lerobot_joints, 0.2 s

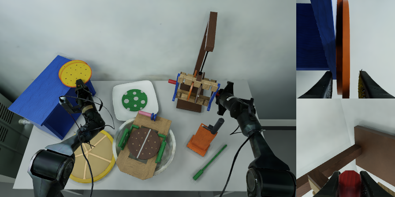R joints -5 96 -67 16 19 84, 470 -311 189, 74 3 -68, -66 23 -71, 17. L joints -15 106 -56 -49 -59 -61, 498 303 235, 91 42 0, 0 0 100, 23. Camera -2 -11 944, 51 2 -86, 0 -100 -2
{"right_j1.pos": -5.3, "right_j2.pos": 95.9, "right_j3.pos": -67.4, "right_j4.pos": 16.4, "right_j5.pos": 19.3, "right_j6.pos": 84.2, "right_grip.pos": 17, "left_j1.pos": -15.0, "left_j2.pos": 106.4, "left_j3.pos": -56.2, "left_j4.pos": -48.9, "left_j5.pos": -59.3, "left_j6.pos": -61.5, "left_grip.pos": 23}

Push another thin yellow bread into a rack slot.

{"right_j1.pos": -5.3, "right_j2.pos": 95.9, "right_j3.pos": -67.4, "right_j4.pos": 16.4, "right_j5.pos": 19.3, "right_j6.pos": 84.2, "right_grip.pos": 0, "left_j1.pos": -15.2, "left_j2.pos": 105.6, "left_j3.pos": -55.8, "left_j4.pos": -49.2, "left_j5.pos": -58.9, "left_j6.pos": -61.4, "left_grip.pos": 24}
